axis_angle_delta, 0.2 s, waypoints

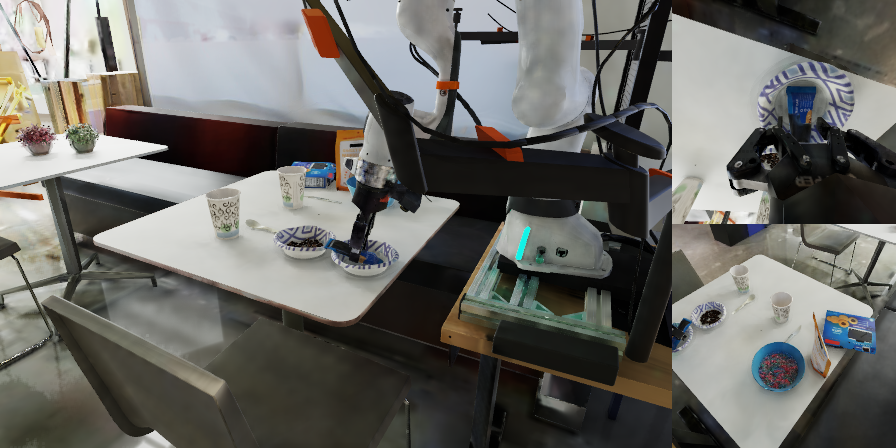R 333 182 32, 19 5 -98, -24 97 1, 64. Camera -62 979 464, 46 -81 -38, -87 -49 0

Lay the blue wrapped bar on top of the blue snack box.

position: 0.0 0.1 -0.3; rotation: -0.32 -0.71 -0.63 0.7; gripper: 6.3
